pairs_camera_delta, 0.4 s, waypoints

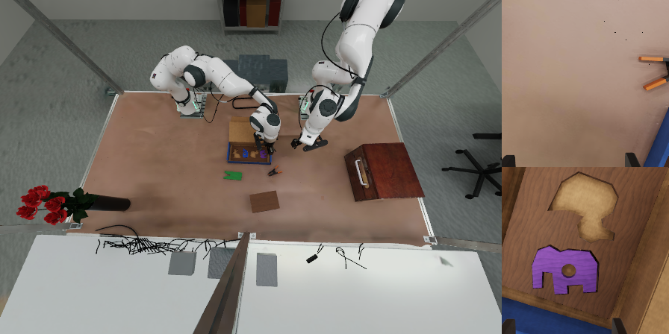R 121 -131 1075, 1 30 95, -26 -92 30, 73. L 305 -132 905, 2 31 95, -95 30 -8, 79. Camera 1063, -1 -31 -95

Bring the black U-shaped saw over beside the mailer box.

R: position x=-1 y=+0 z=-4 rotation rx=-0.4 ry=+0.1 rz=+0.5 grip=-1 | L: position x=+0 y=+0 z=+0 grip=+1
